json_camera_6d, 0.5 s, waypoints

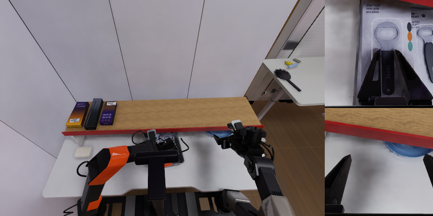R 297 126 719, -16 -25 96, 98 -16 12, 92. L -42 197 814, -10 -8 99, 97 -22 8, 17. Camera 840, -1 -64 -77
{"right": {"position": [0.297, 0.126, 0.719], "rotation": [-0.128, -0.954, -0.272, 0.980, -0.165, 0.116], "gripper": 0.092}, "left": {"position": [-0.042, 0.197, 0.814], "rotation": [-0.213, -0.972, -0.100, 0.972, -0.221, 0.078], "gripper": 0.017}}

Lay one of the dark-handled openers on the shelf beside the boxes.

{"right": {"position": [0.297, 0.126, 0.719], "rotation": [-0.128, -0.954, -0.272, 0.980, -0.165, 0.116], "gripper": 0.093}, "left": {"position": [-0.139, 0.236, 0.727], "rotation": [-0.088, -0.993, -0.078, 0.996, -0.088, -0.005], "gripper": 0.000}}
